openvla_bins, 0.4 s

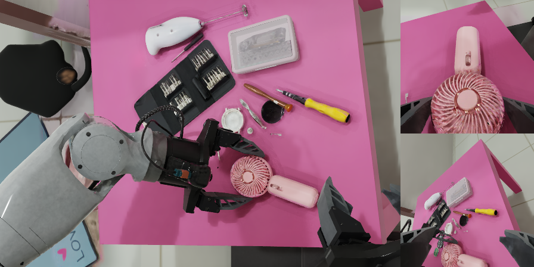R 181 68 496, -12 -65 75, 97 8 22, 74. L 83 70 722, 91 21 37, -27 96 11, 68. Camera 701, -50 -4 -87

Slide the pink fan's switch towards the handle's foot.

106 132 144 115 78 147 215 110 129 98 96 112 93 88
